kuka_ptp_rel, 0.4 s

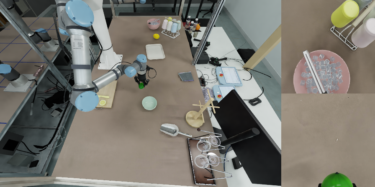R joints 45 -90 116 -84 118 -17, 399 -436 104, 0 -5 -100, 94 -34 1, 49. L joints -90 -87 -103 -97 -135 -14, 511 773 279, 18 1 -98, 3 -100 0, 88. Camera 448 -1142 1009, -5 56 -83, 100 5 -3

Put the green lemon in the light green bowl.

R: PTP_REL {A1 11.09, A2 -0.55, A3 -7.19, A4 2.66, A5 6.28, A6 -10.49}
R: GRIP(9.0)
